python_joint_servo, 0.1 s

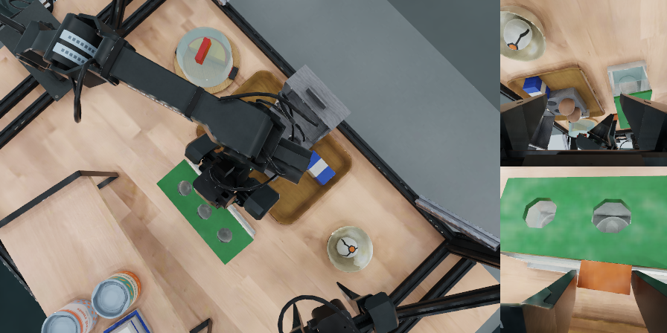R joints 20 138 122 -75 35 108, -68 11 95, 54 18 -82, 9 -98 -16, 38. L joints -17 47 43 -56 0 0, -66 260 164, -16 -47 -87, 95 -31 0, 79. Camera -113 39 732, -4 -5 -100, -73 69 0
right.servo_j([0.352, 2.402, 2.122, -1.314, 0.608, 1.886])
right.gripper.move(0.038)
left.servo_j([-0.300, 0.816, 0.751, -0.975, -0.006, -0.008])
left.gripper.move(0.079)

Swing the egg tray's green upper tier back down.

right.servo_j([0.351, 2.402, 2.092, -1.281, 0.605, 1.891])
right.gripper.move(0.035)
left.gripper.move(0.080)
